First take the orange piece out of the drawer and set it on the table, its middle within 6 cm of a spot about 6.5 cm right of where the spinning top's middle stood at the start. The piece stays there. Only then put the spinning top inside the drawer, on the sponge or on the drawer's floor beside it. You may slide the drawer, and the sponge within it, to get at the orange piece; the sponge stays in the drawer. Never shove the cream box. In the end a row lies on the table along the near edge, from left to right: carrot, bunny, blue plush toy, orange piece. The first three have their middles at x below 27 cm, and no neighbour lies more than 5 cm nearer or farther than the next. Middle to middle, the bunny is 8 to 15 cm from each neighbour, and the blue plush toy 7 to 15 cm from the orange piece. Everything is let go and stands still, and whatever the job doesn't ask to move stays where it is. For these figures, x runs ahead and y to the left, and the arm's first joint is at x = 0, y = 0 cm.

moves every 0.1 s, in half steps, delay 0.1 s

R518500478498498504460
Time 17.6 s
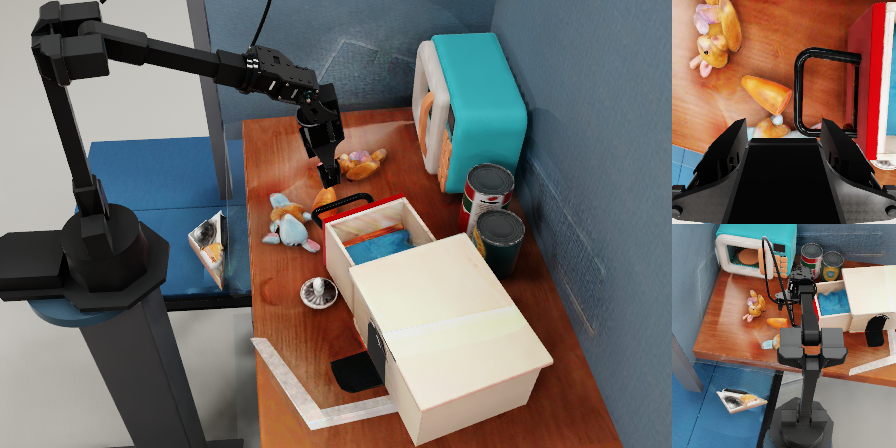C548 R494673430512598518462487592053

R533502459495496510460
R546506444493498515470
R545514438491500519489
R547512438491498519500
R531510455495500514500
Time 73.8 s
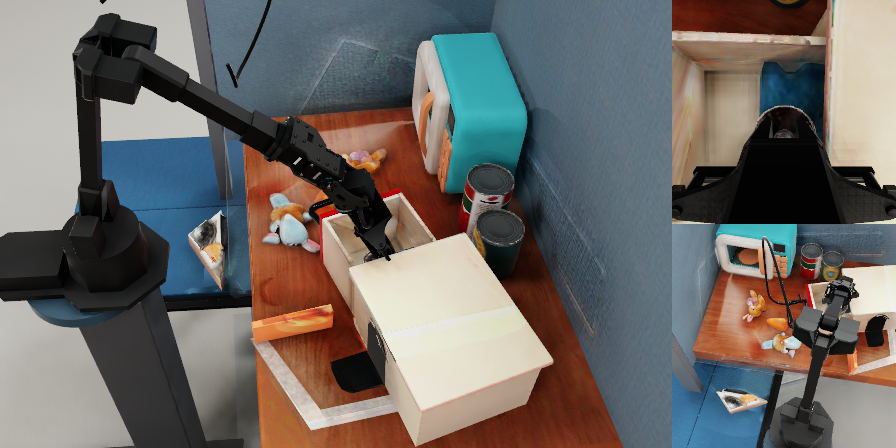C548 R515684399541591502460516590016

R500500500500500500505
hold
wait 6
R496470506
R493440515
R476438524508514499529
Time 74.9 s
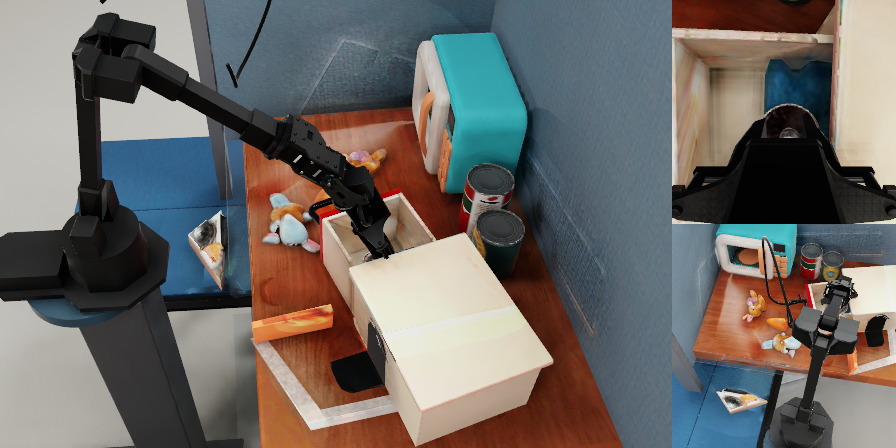C548 R514683400538592502460515590024

R464444531514526497529
R462468531516526499518
R466486529516526501500
R468494525516530503500
R468494527516530501500
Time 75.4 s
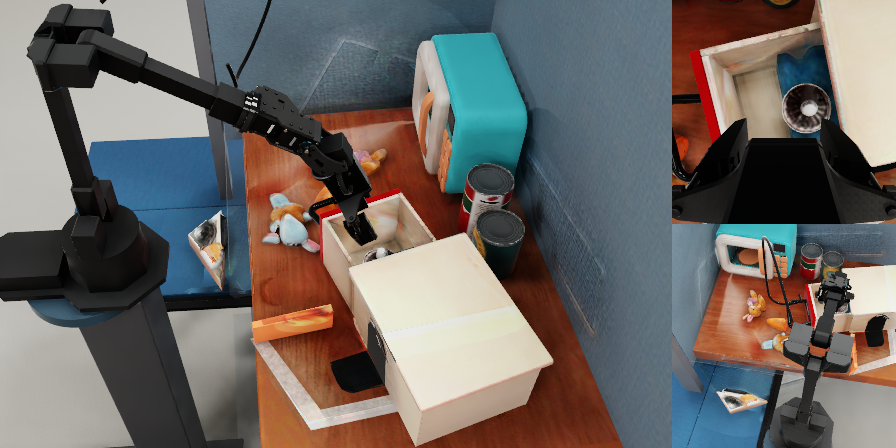C548 R507674404540592504485503599052

R466494529516530501500
R464492529516528501500
R460492529518528501500
R456494532518530501500
R459494533518530501500
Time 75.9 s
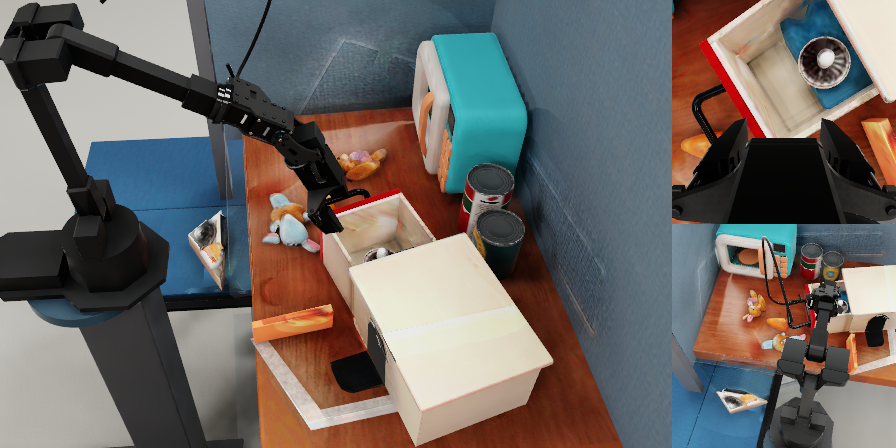C548 R498673411538592507516487598053

R459494533516528499500
R460496531516528499500
R460498531516526499500
R464500527516526499500
R466500527516528501500
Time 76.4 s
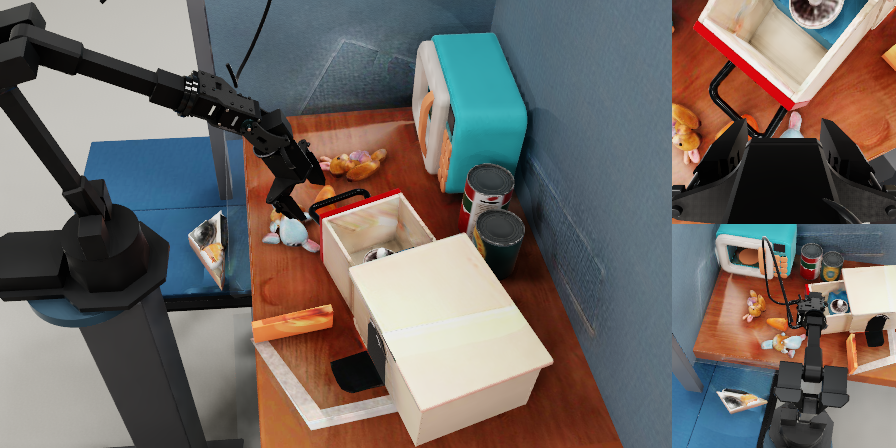C548 R489673417539592509544472585053

R470502524518528501500
R472504524518528499500
R468512525516530501500
R464518527516528501500
R470528524518526499500
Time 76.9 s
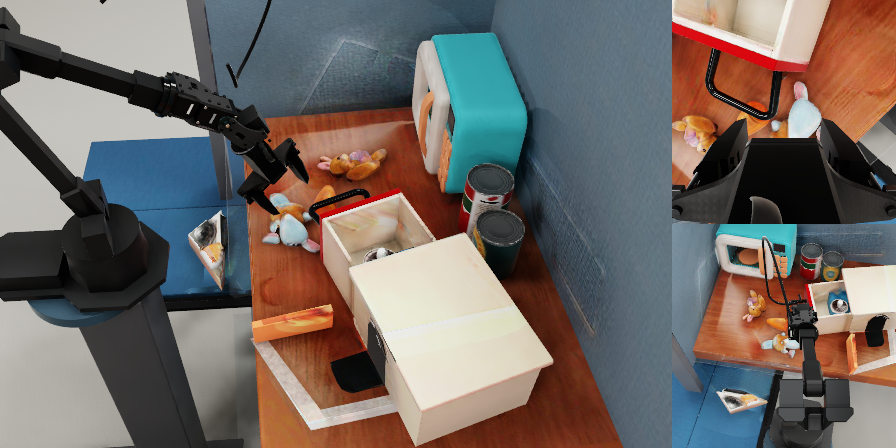C548 R482676423540591511569462562053

R476536520518526501500
R485544513516526503500
R493546509514524503500
R492538505506514506500
R494532502504512506500
